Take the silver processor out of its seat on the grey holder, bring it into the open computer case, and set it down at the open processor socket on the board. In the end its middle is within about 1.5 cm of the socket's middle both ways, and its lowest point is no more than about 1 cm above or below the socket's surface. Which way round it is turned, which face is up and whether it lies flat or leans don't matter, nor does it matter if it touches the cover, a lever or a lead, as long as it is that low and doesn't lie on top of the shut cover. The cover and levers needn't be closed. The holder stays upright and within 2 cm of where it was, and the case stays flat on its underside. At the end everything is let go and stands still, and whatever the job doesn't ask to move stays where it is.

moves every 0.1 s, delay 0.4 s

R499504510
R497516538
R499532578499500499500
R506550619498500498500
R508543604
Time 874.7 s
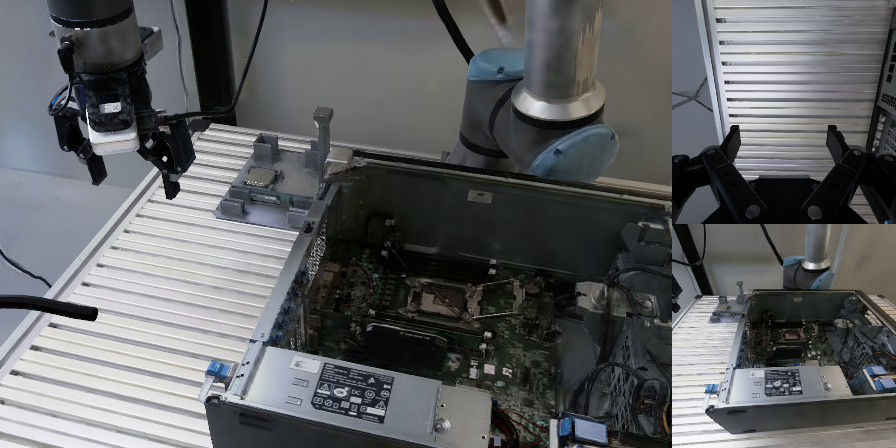C539 R442612400498600505597503475088

R522555625498499499500
R521541592
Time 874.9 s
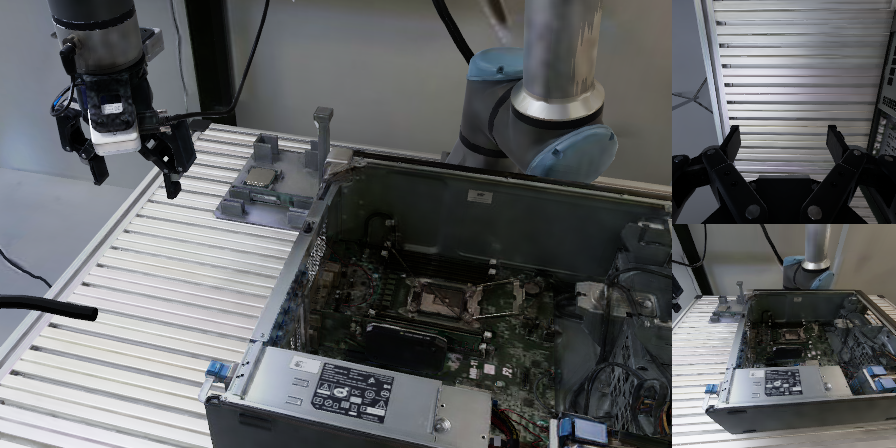C539 R442613404498600505597503475088

R537551609498499500500
R554558615497499500500
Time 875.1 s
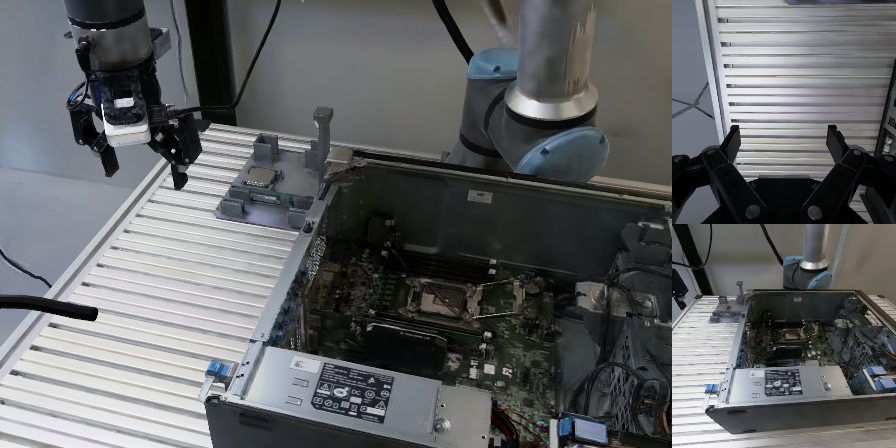C539 R442619416499600505597502475088

R547547592
R558550589
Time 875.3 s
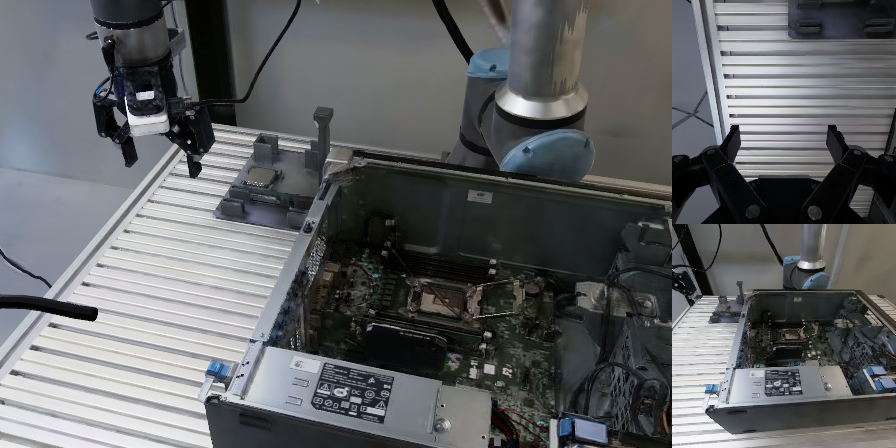C539 R443625430500600504597501475088

R559545575498500500500
R553538559
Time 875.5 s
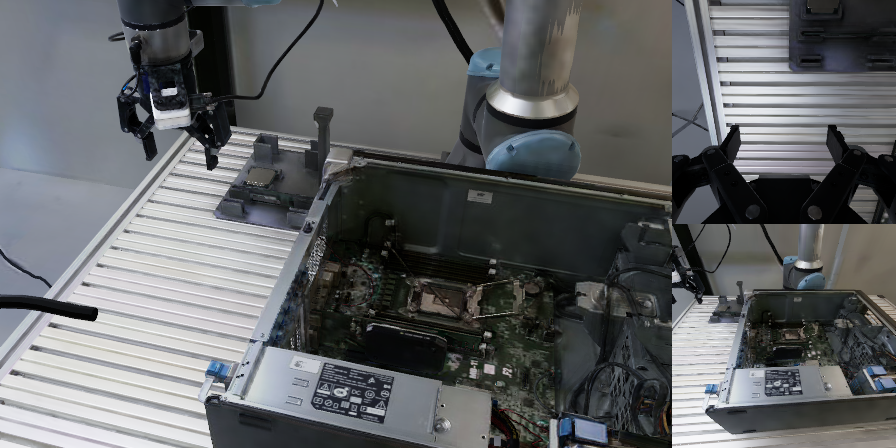C539 R447631442500600503597501475088

R539527540
R525516524
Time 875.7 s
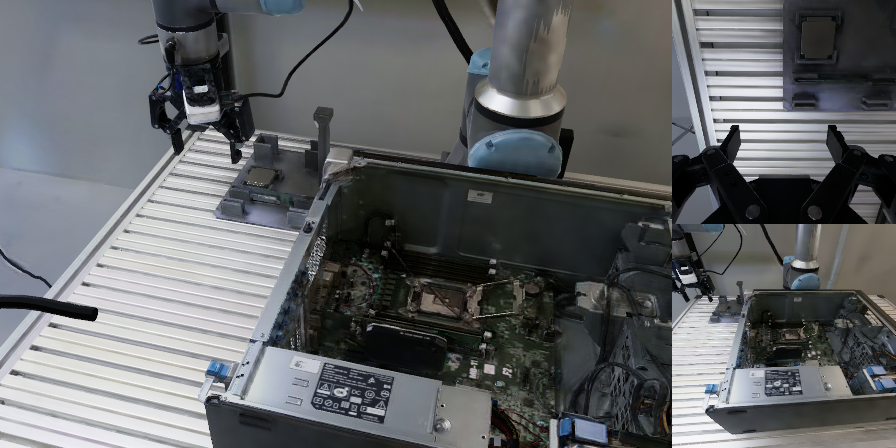C539 R453637456500600502597500476088

R513508512
R506504506
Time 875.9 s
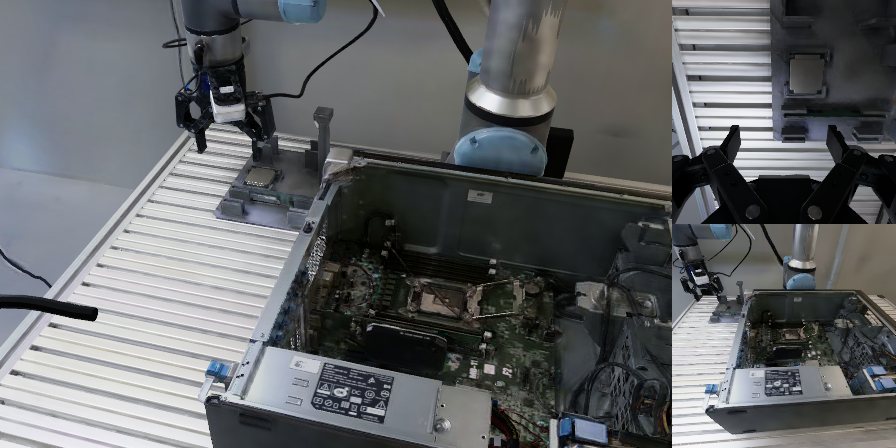C539 R458641463500600501597500476088

R502501503
hold
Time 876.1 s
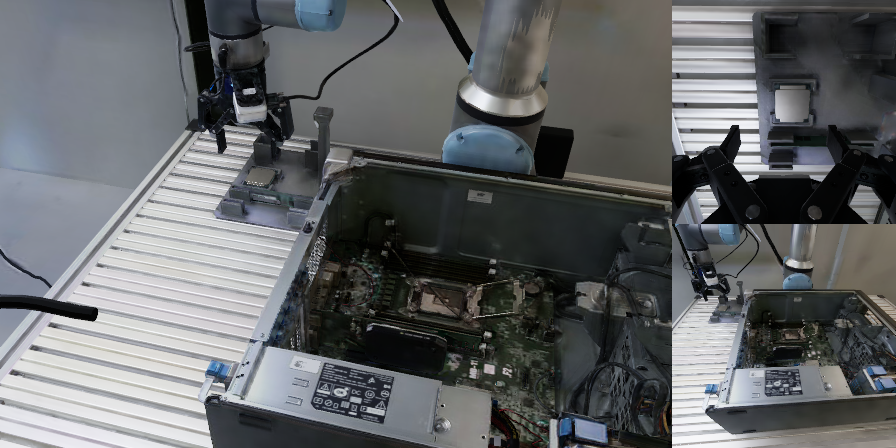C539 R466647471501600501597500476088

hold
hold
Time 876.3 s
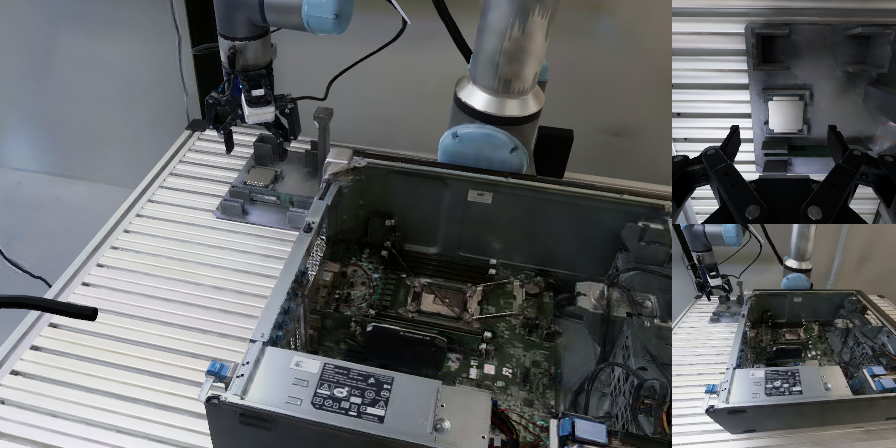C539 R467648473501600500597500476088

hold
R499510500
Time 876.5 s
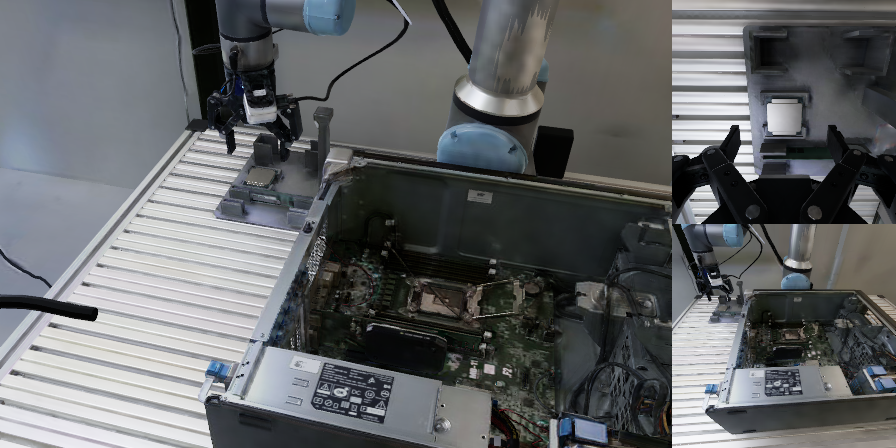C539 R468648473501600500597500476088

R500530500
R501540500
R501536500
R501526499
R501515499
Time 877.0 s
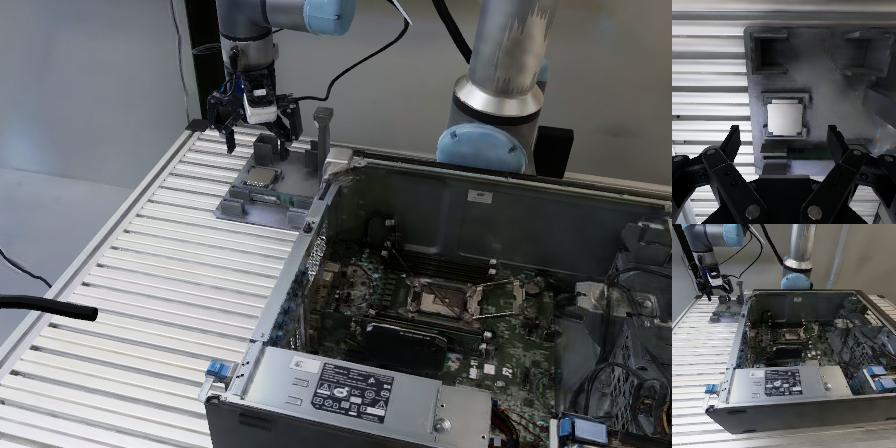C539 R468649473500600500597500476088

R501508499
R501504499
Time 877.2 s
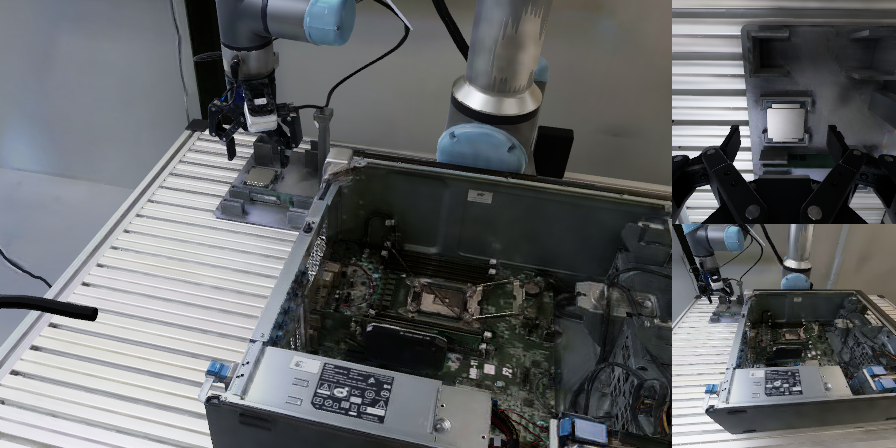C539 R468653473500600500597500476088

R501502499
hold
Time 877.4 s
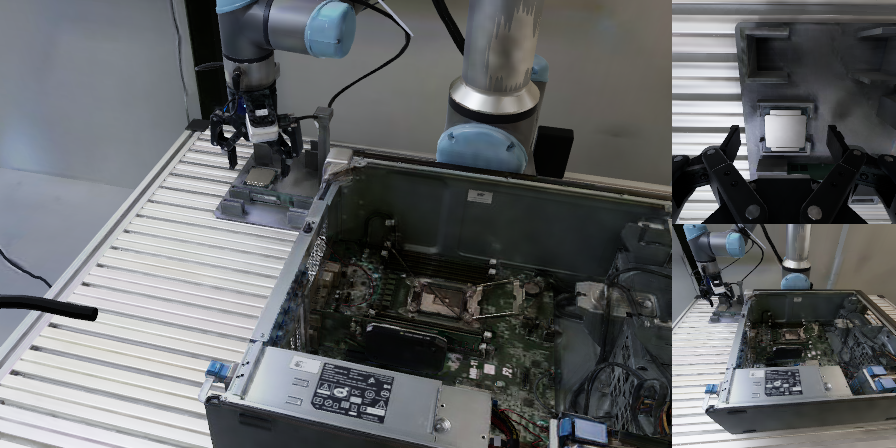C539 R468657473500600500597500476088

hold
hold
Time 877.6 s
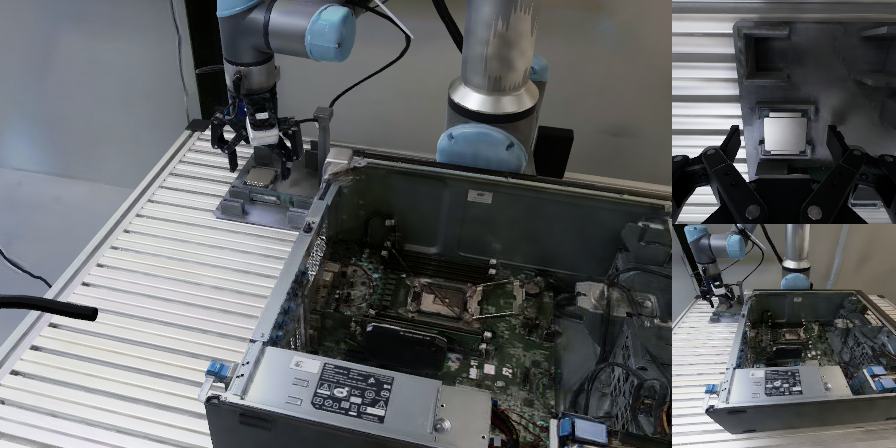C539 R468658473500600500597500476088

hold
hold
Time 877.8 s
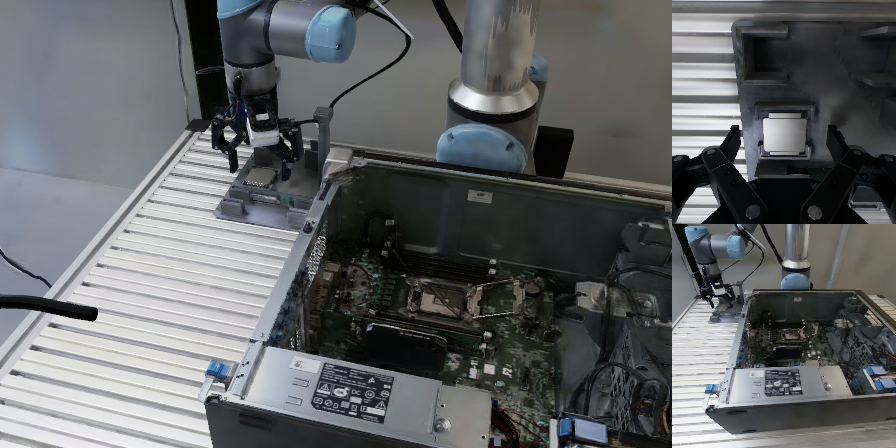C539 R468658473500600500597500476088

R500500500499500500460
R500499501499500500460
R499499501500499500460
hold
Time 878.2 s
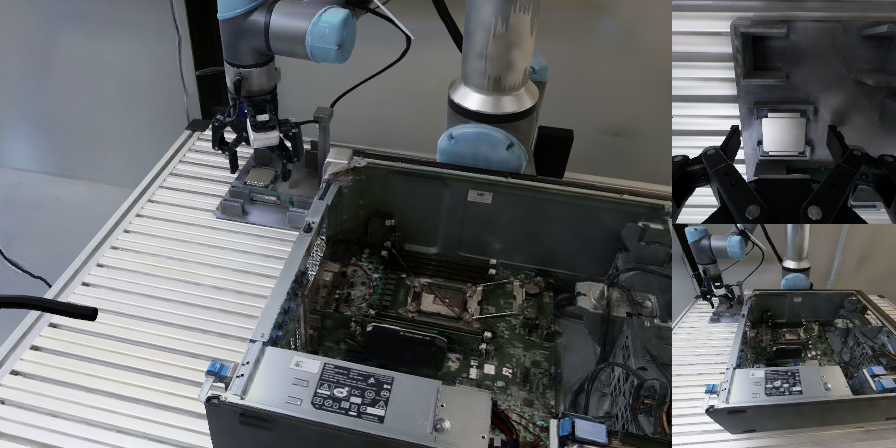C539 R468658473500600500597500476088

R499499501500499501460
R499499501500500501460
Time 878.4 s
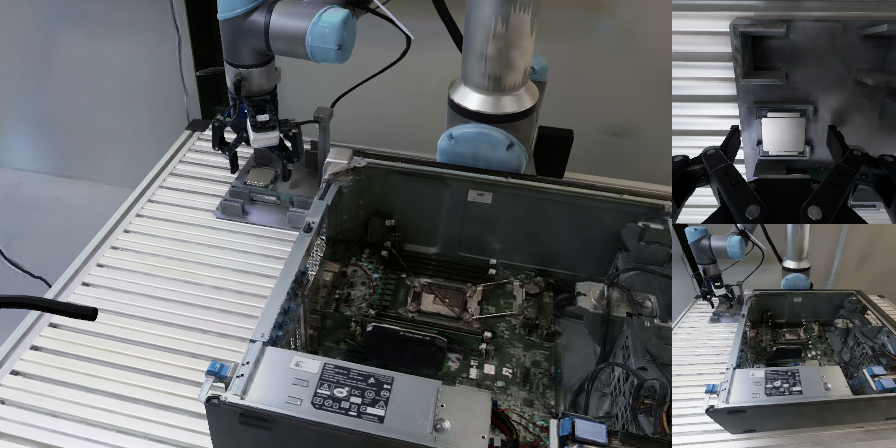C539 R468658473500600500597500476088

R499499501500500501470
R499499501500500500470
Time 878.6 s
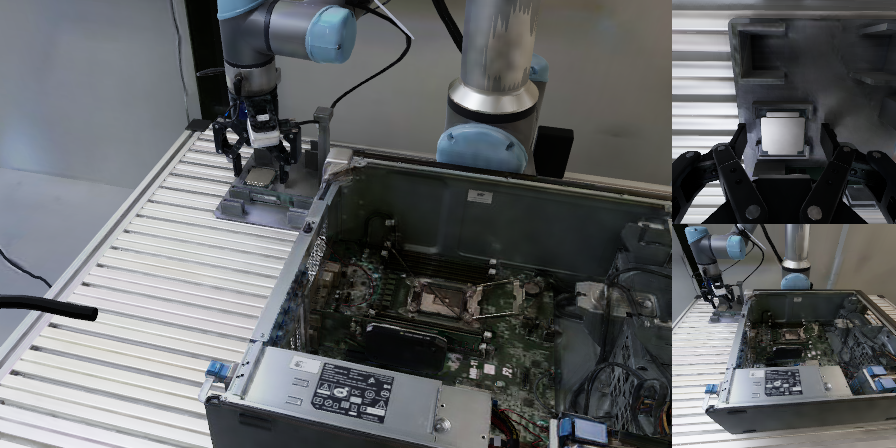C539 R468658473501600500597499476069

R500499501500500500473
R500499501500500500473
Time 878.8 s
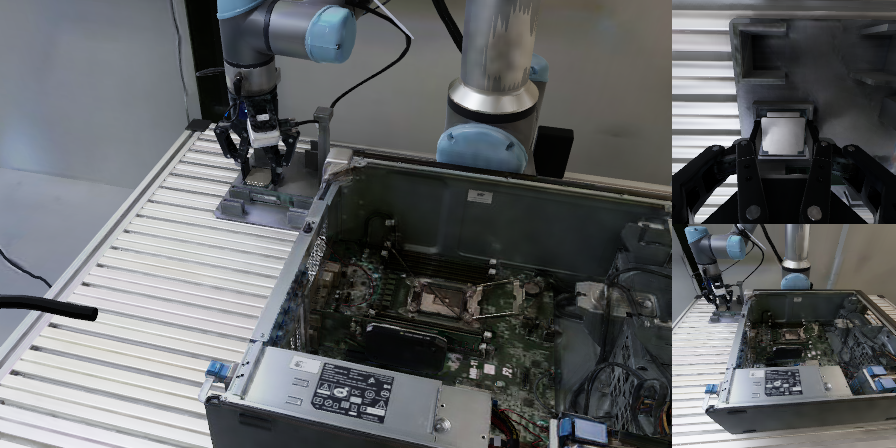C539 R468658473501600500597499476048

R500499501500500500473
hold
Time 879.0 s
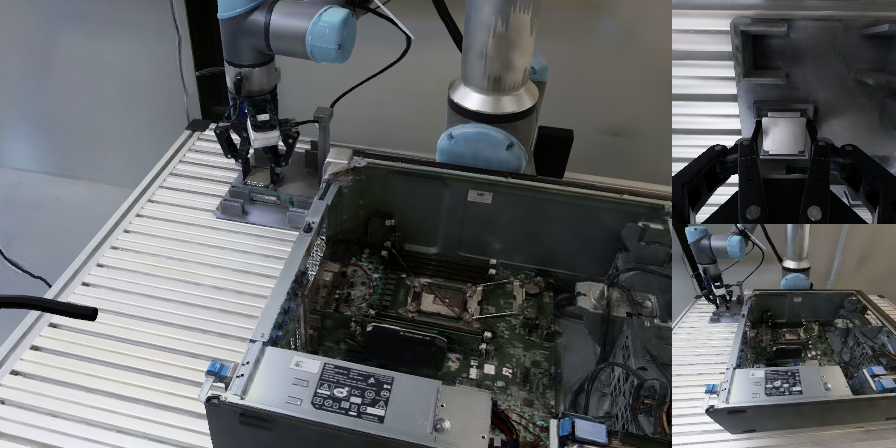C539 R468658473500600500597500476045

hold
hold
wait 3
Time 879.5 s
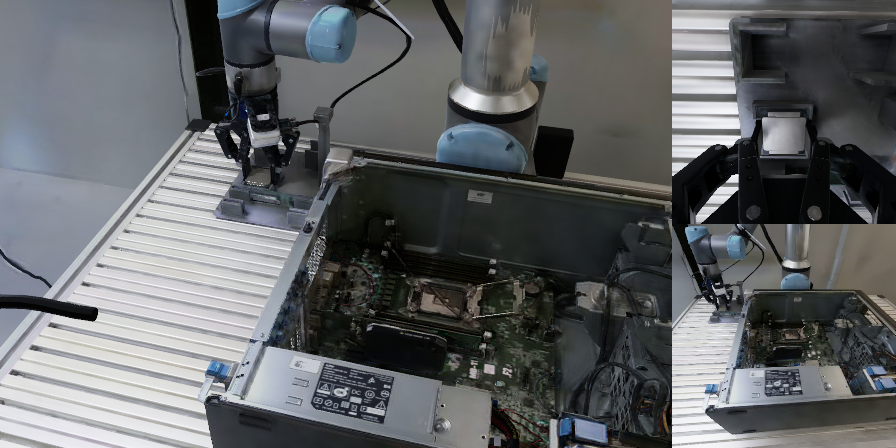C539 R468658473500600500597500476045

R499494500
R499488500
R499472499
R499458497
R499443487
R500433477
R504431462500500500478
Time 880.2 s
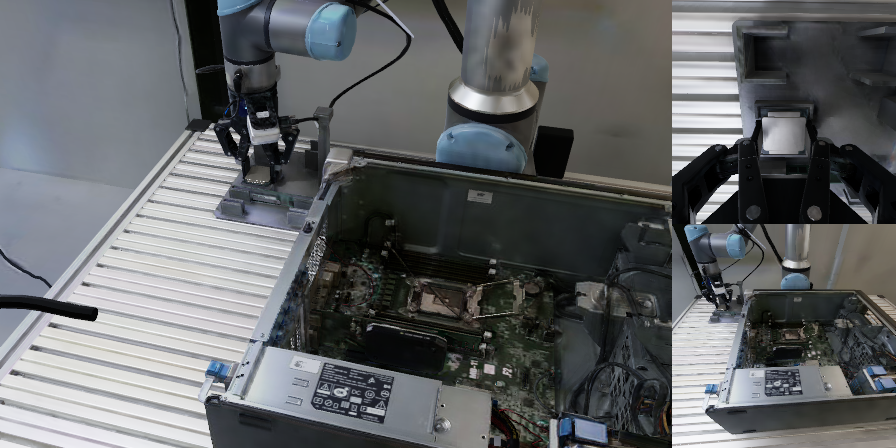C539 R468657473500600500597500476045

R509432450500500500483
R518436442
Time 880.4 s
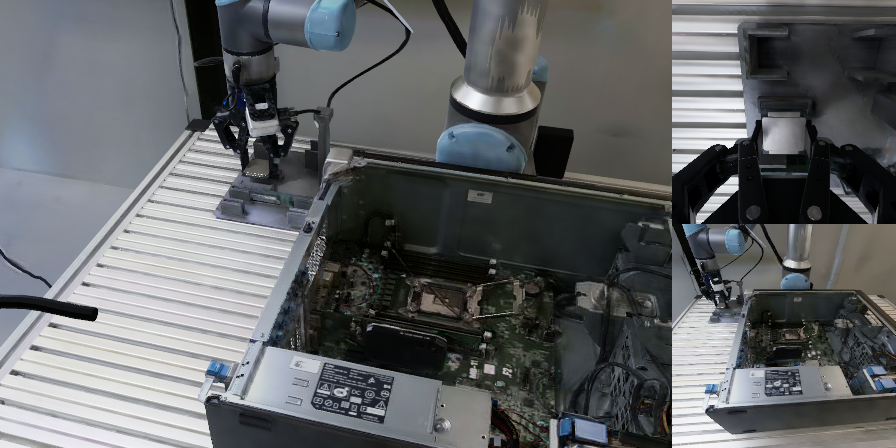C539 R468652473500600500597500476042

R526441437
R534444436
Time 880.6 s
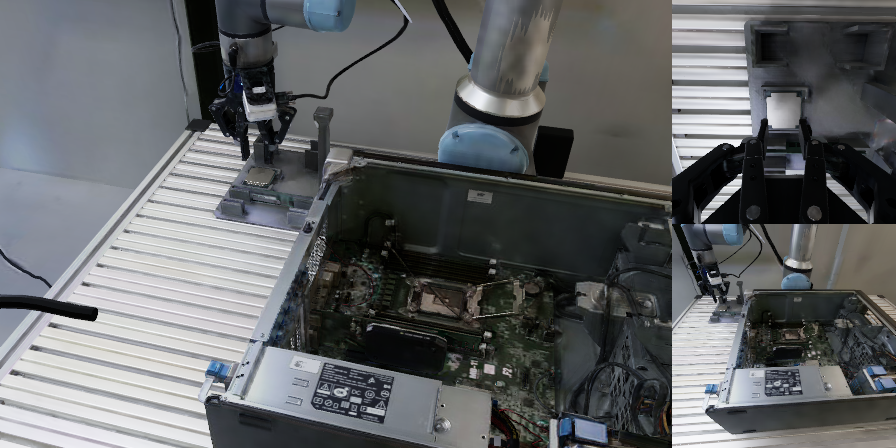C539 R468645471500600500597500476029

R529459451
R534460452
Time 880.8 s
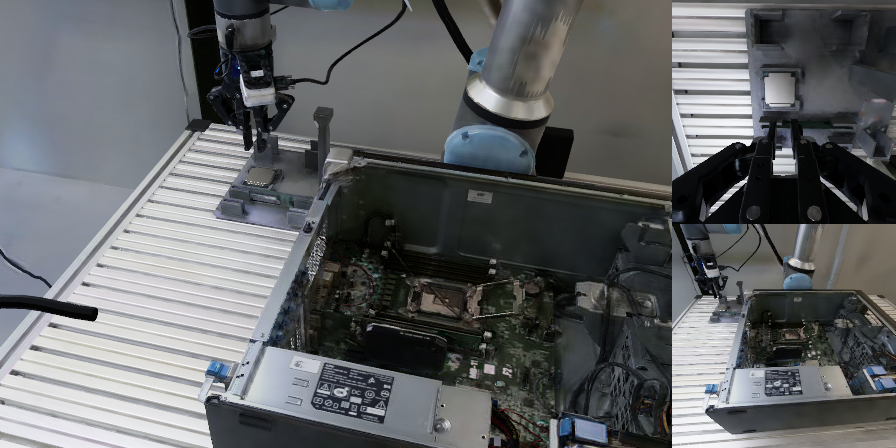C539 R468636465500600500597500476018

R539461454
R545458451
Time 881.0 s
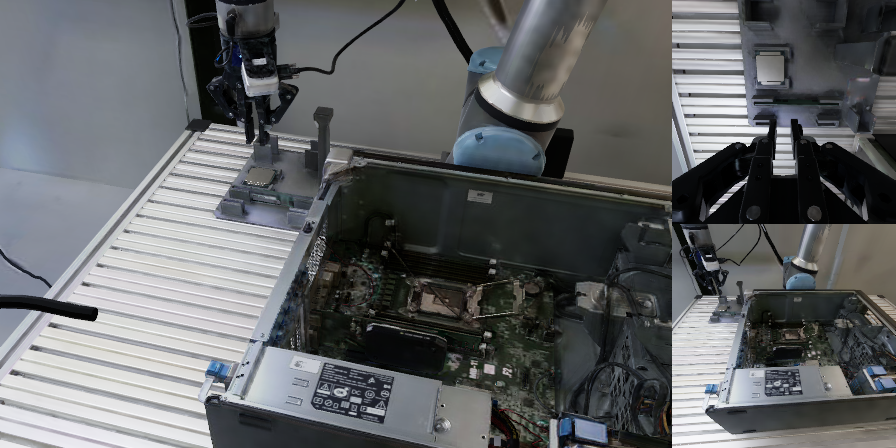C539 R471629458500600500597500476018

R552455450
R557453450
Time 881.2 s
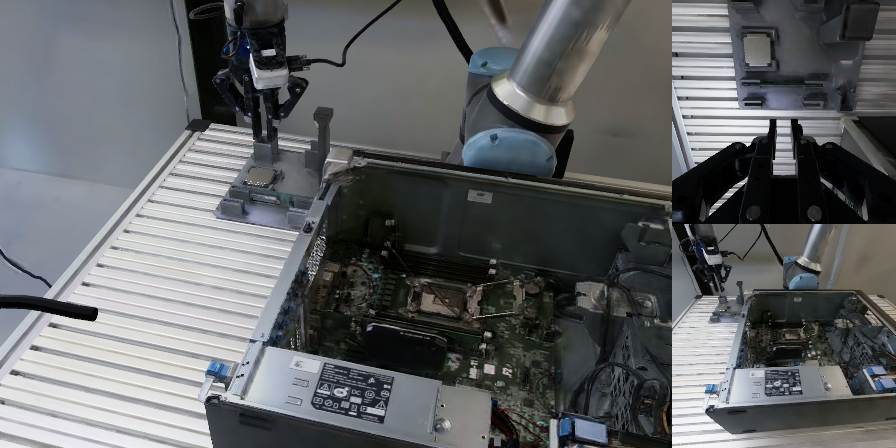C539 R475623451500600500597500476018

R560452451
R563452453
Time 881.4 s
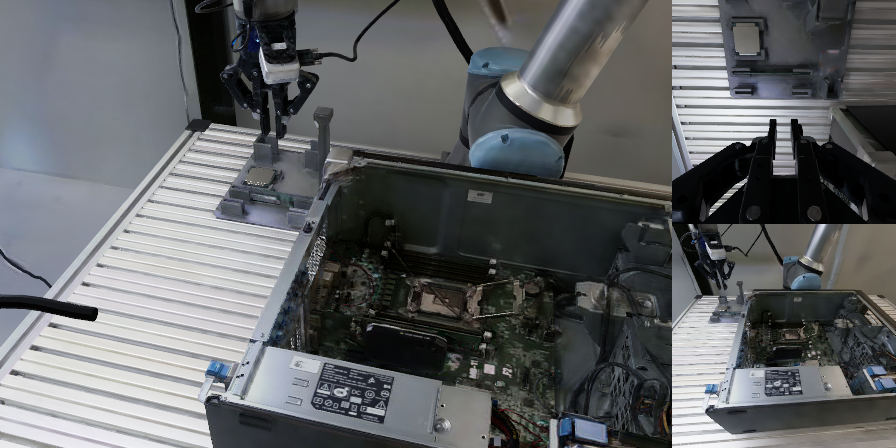C539 R479618446500600500597500476018

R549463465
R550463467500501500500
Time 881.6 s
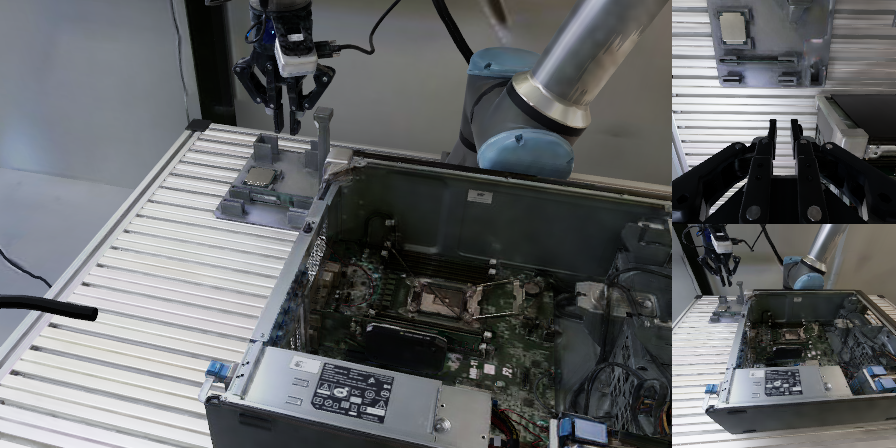C539 R485613440500600500597500476018

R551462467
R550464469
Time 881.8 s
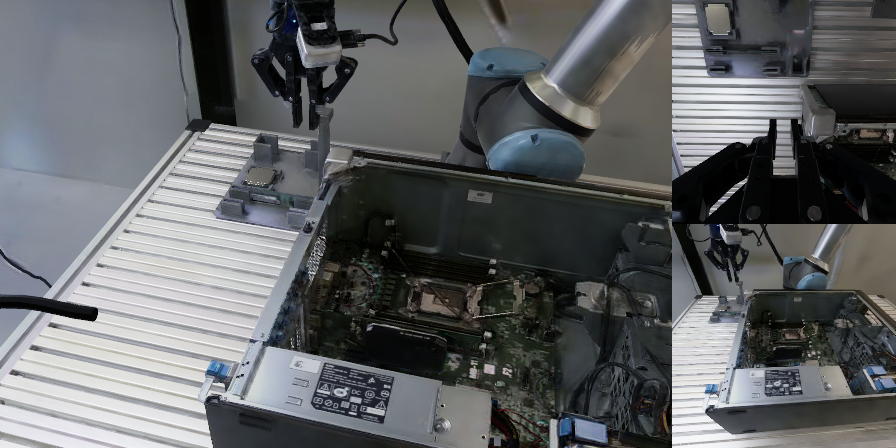C539 R492607434500600500597500476018

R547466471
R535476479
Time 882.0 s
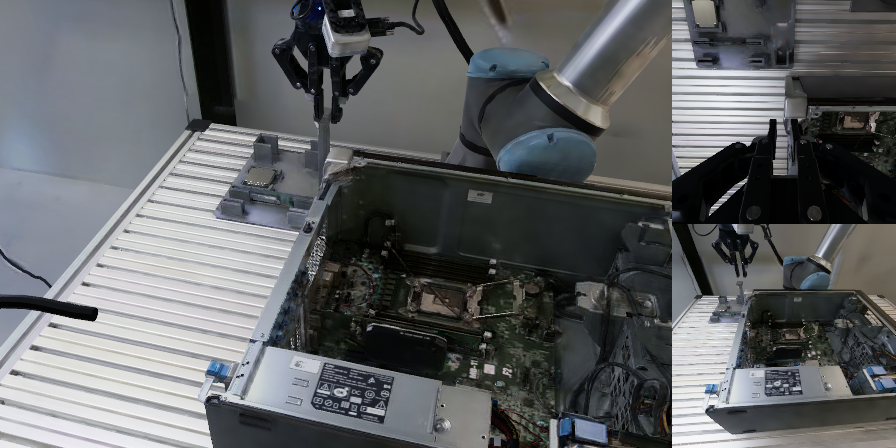C539 R497603430500600500597500476018

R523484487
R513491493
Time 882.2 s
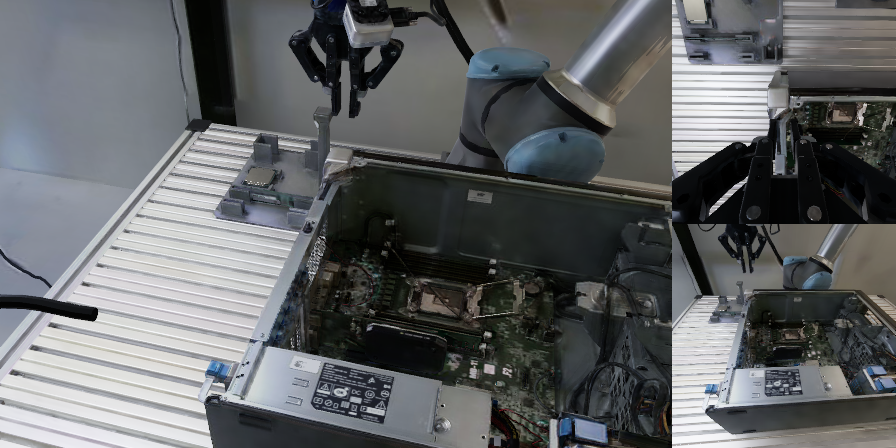C539 R504598425500600500597500476018

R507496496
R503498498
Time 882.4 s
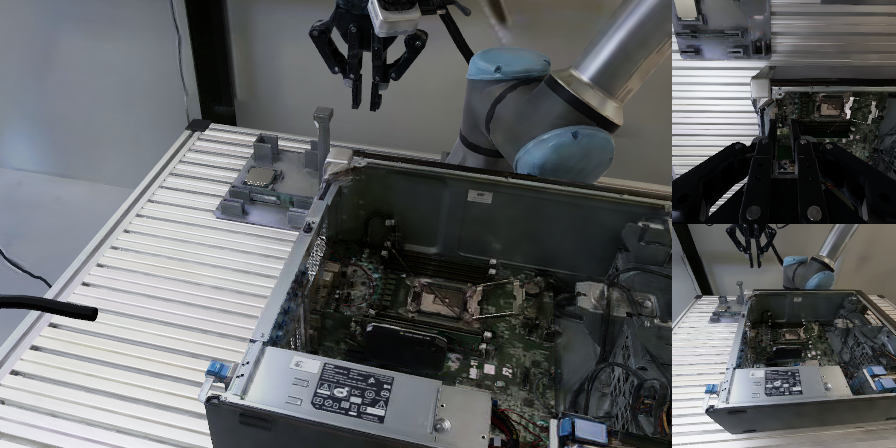C539 R510593421500600499597500476018

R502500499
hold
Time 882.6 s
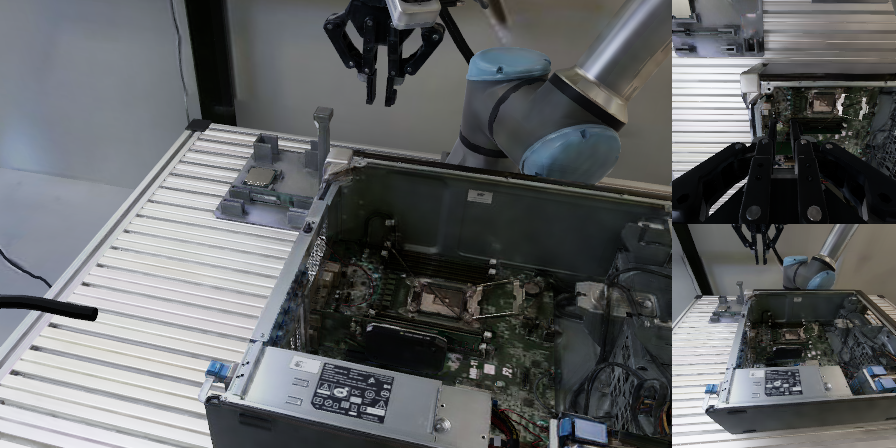C539 R513591419500600499597500475018

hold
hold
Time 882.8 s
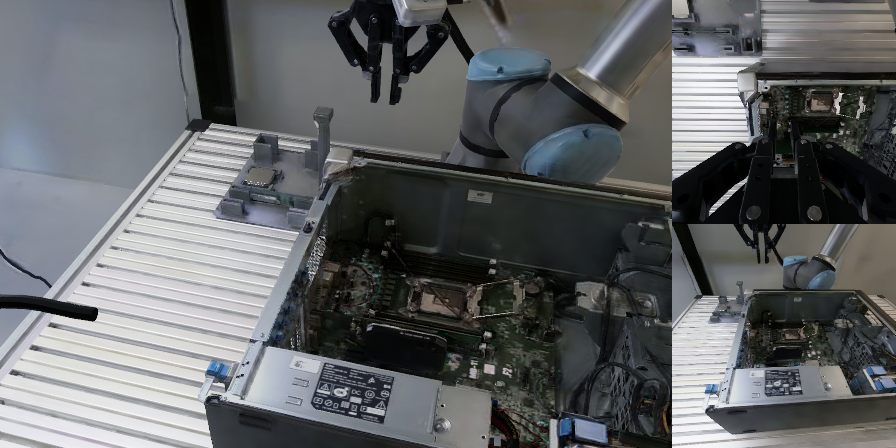C539 R514590419500600499597500475018

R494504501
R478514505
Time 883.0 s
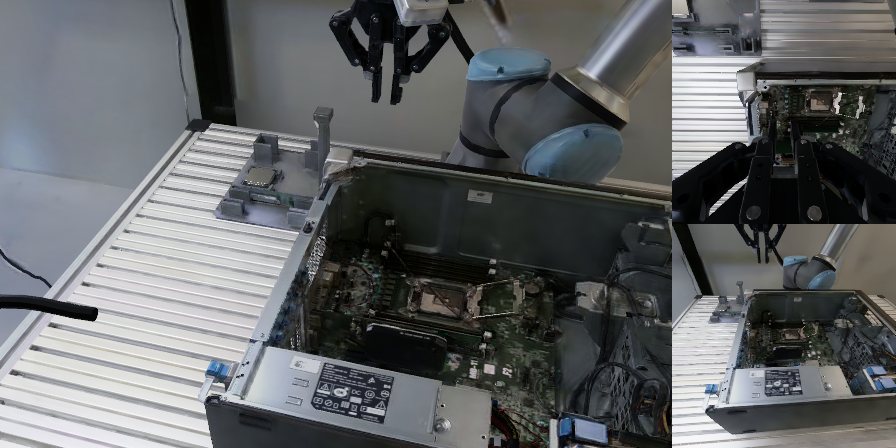C539 R515590419500600499597500475018

R454530513
R429549527
R409569544
R424559540
R419572556
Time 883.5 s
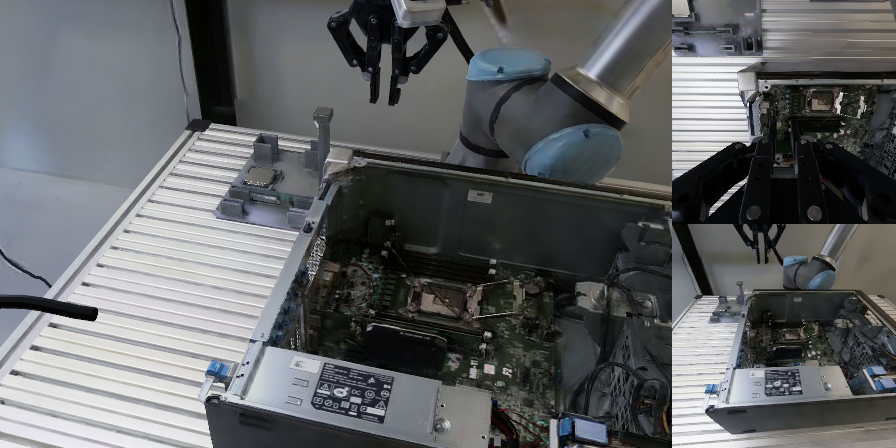C539 R513591419500600500597500475018

R421583572
R439568561
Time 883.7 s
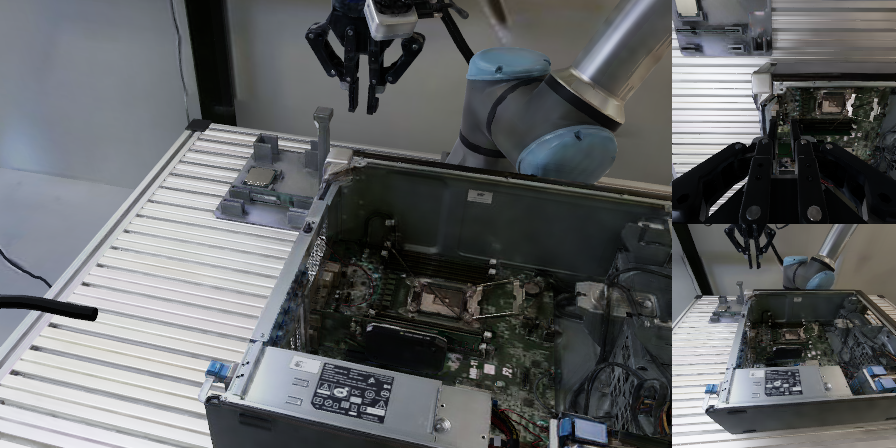C539 R505596421500600500597500475018

R442578576
R451583587
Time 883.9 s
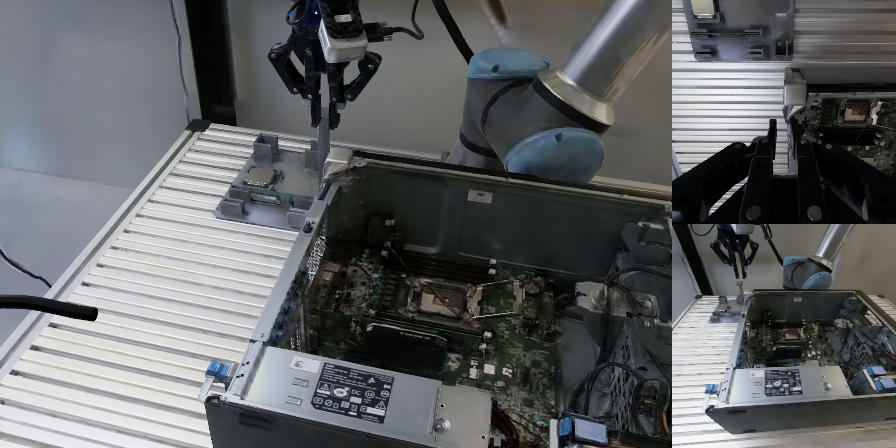C539 R494604427500600500597500475018

R464567571
R471571577
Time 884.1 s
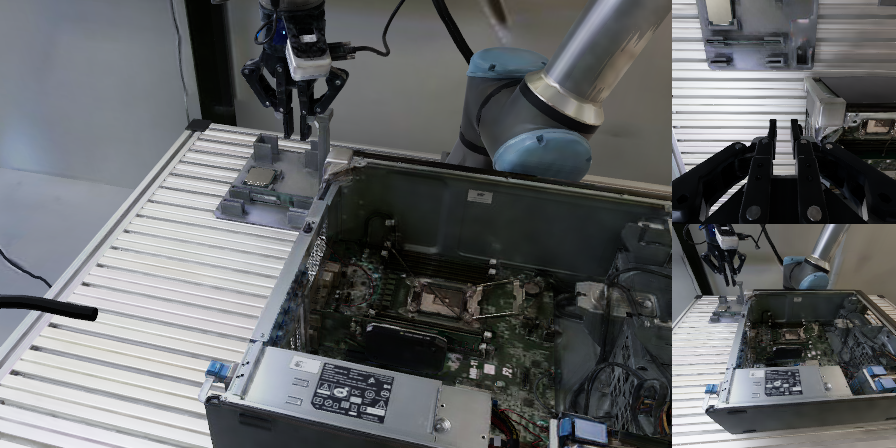C539 R485613434500600500597500475018

R481567576
R488563572
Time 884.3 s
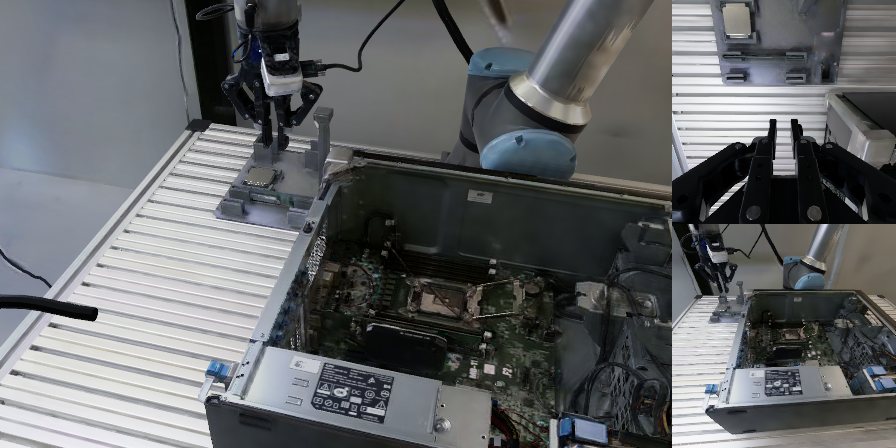C539 R479620440500600500597500475018

R494551559
R498535540
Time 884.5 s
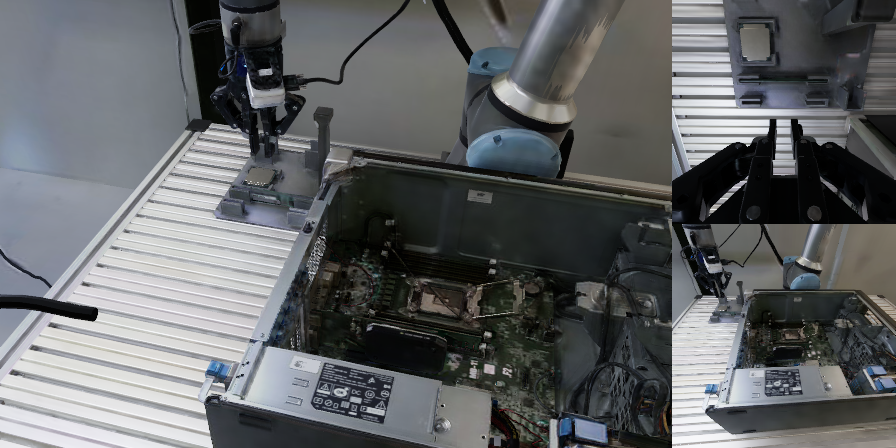C539 R472631452500600500597500475018

R500521524
R500512512
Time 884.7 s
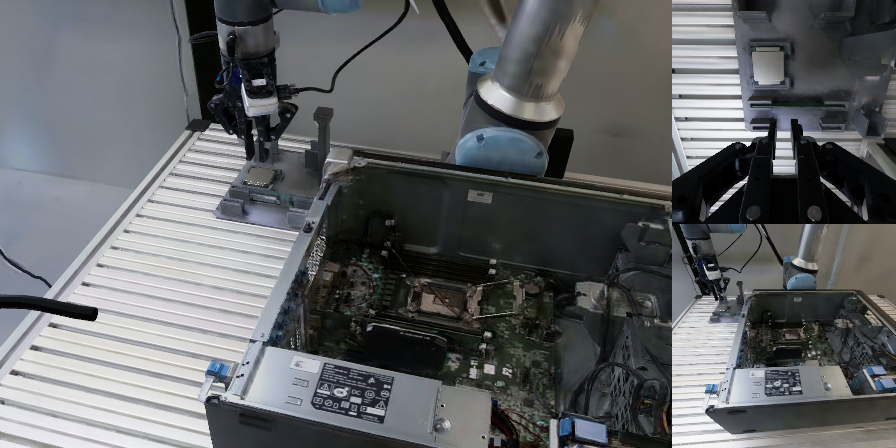C539 R469639461500600500597500475018

R500506506
R500503502
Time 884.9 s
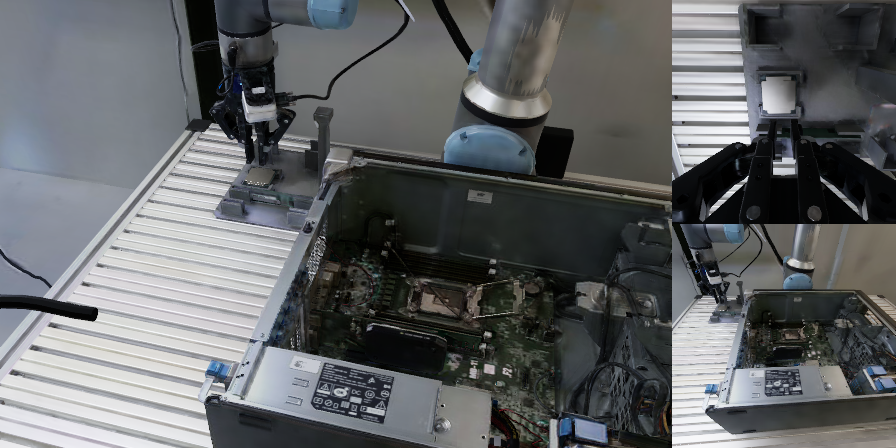C539 R468646469500600500597500475018

R500502501
hold
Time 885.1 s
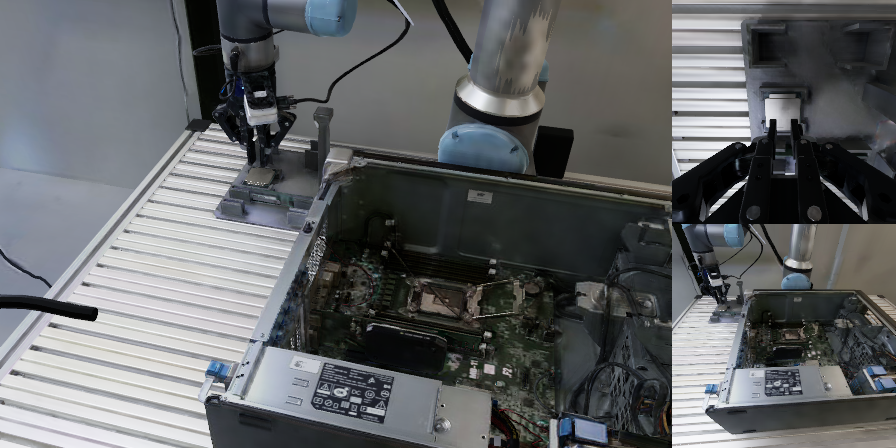C539 R468648472500600500597500475018

hold
R501502500500499500538
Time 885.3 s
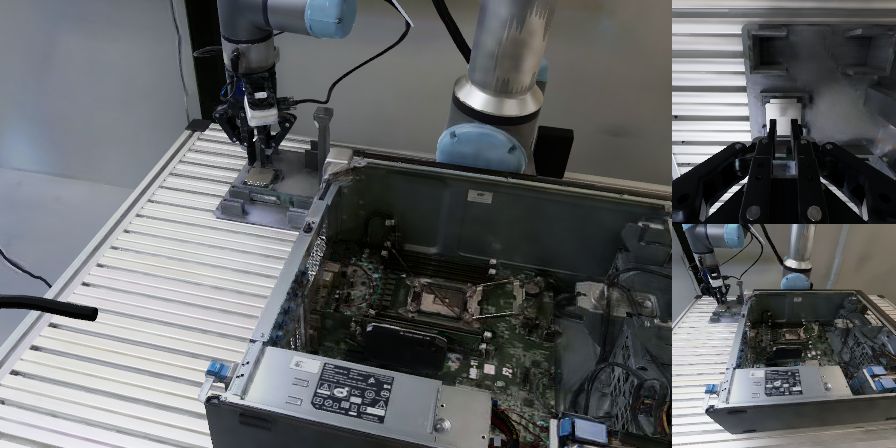C539 R468649473500600500597500475018

R501503500500499500538
R501504500500499500538
R500504500500499500538
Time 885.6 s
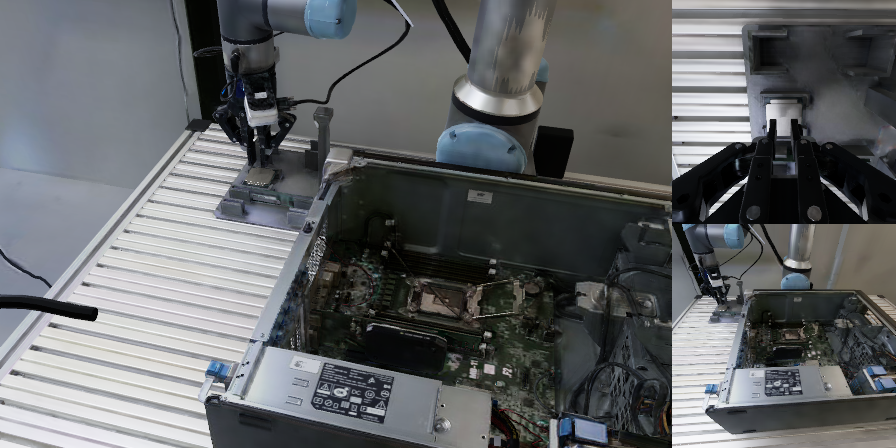C539 R468649473500600500597500475018

R500504500500500500526
R500504500500500500511
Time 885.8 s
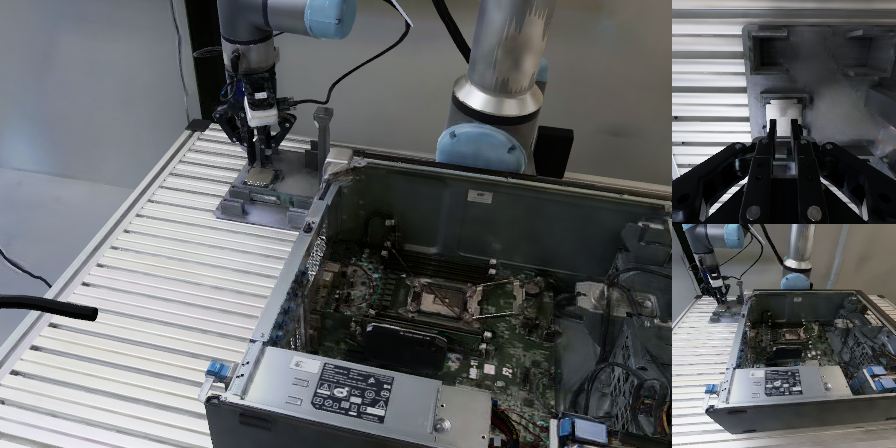C539 R468650473500600500597500476018

R500504500
R500504500
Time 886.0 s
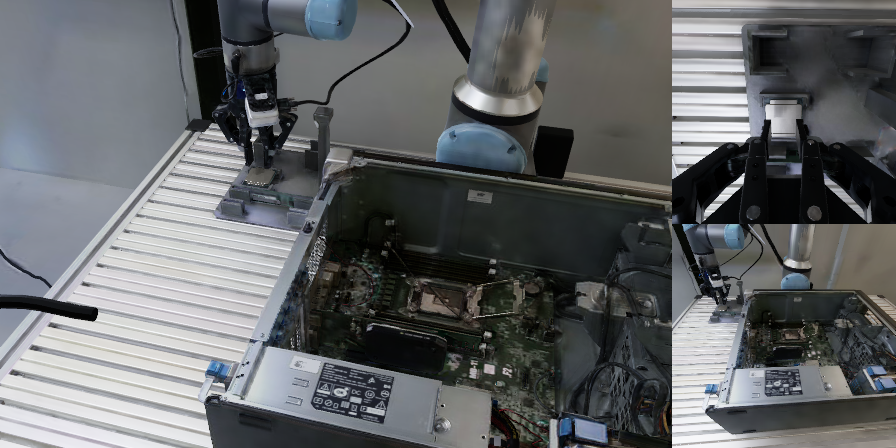C539 R468650473500600500597500476036

R500504500
R500504500
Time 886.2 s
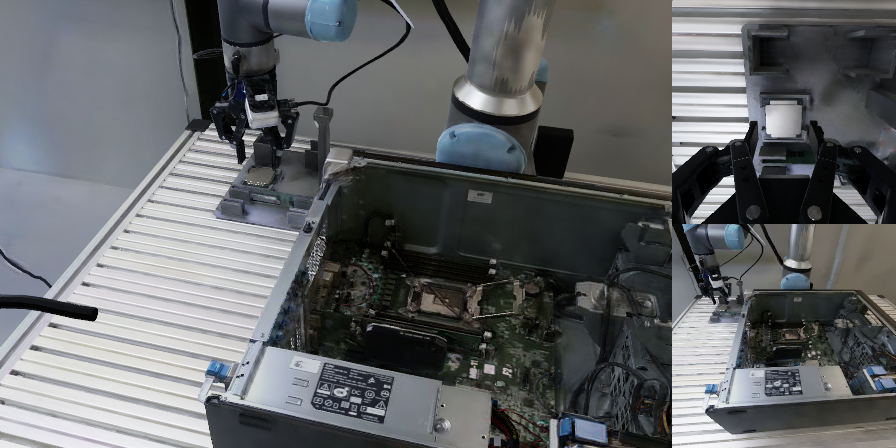C539 R468650473500600500597500476056

R500505500
R500505500
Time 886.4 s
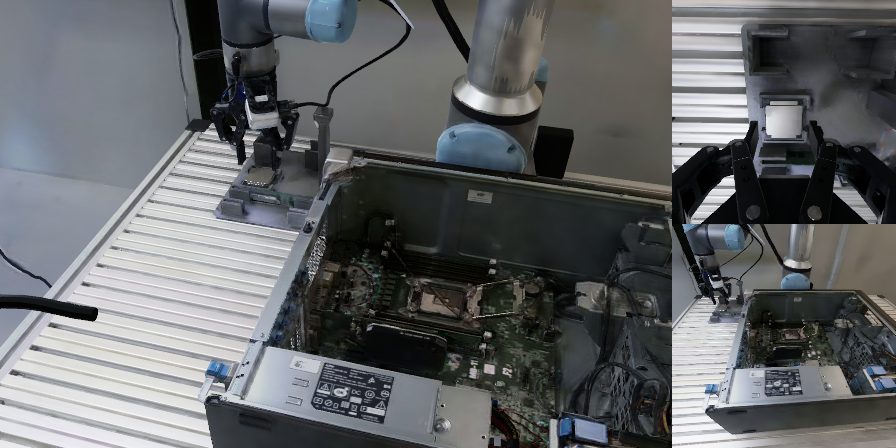C539 R468651473500600500597500476055

R501505500
R501505500
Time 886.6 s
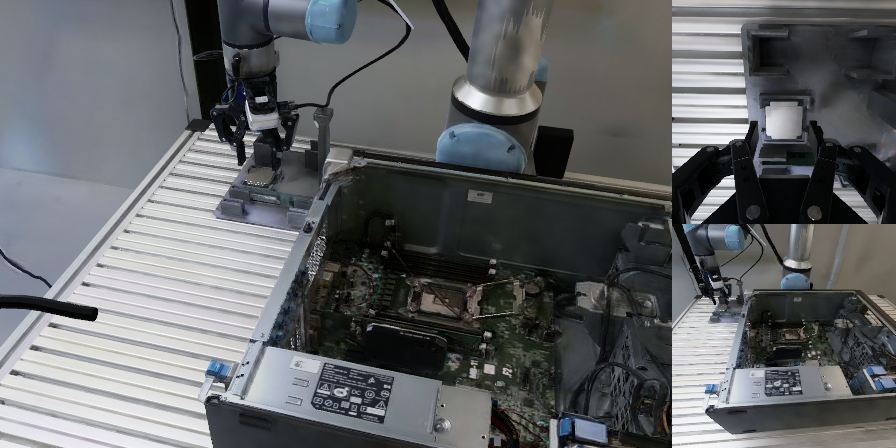C539 R468651473500600500597500476055

R501505500
R500505500
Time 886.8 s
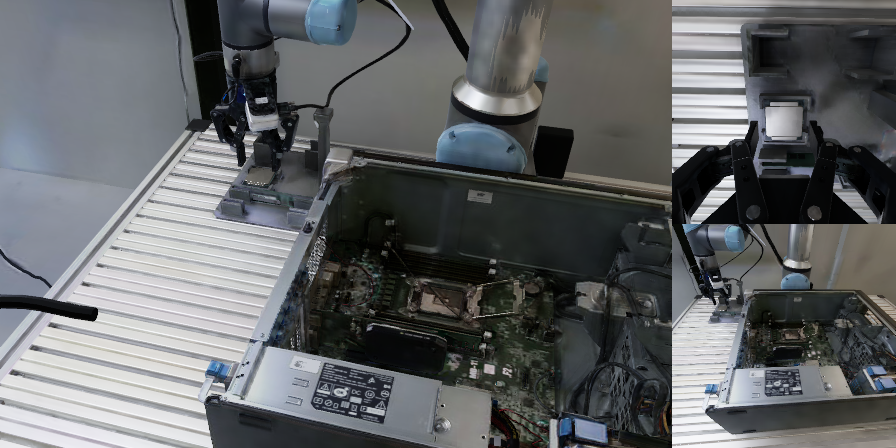C539 R468652473500600500597500476055

R500505500
R500504500
